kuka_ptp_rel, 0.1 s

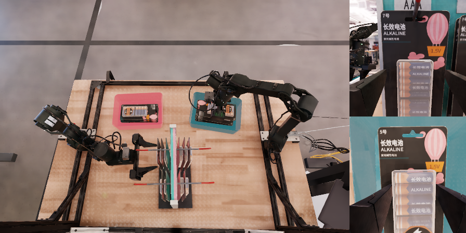R joints -33 94 65 -49 -5 -25, 173 -180 92, 4 22 -97, 99 -15 1, 56. L joints -27 95 21 85 -28 6, -102 86 219, 3 -98 19, -100 -3 -1, 78. Camera -312 -7 1026, 42 2 -91, 1 -100 -1

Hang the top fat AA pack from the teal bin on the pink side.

R: PTP_REL {A1 1.16, A2 -1.66, A3 -0.96, A4 0.35, A5 0.74, A6 1.03}
R: GRIP(14.8)
L: PTP_REL {A1 -0.33, A2 -0.09, A3 -0.59, A4 0.86, A5 -0.26, A6 0.05}
L: GRIP(79.4)
